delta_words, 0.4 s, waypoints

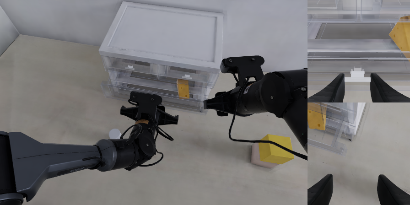R 192 429 258, -1 90 43, 100 -2 7, 52. L -2 525 322, 16 49 86, 98 1 -19, 29. Camera 634, 0 85 53, 100 0 0

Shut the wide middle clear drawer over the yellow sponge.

R right 7 up 5 near 4 tipaway 1 tipleft 1 open 1 L right 11 down 1 away 51 tipaway 1 close 6
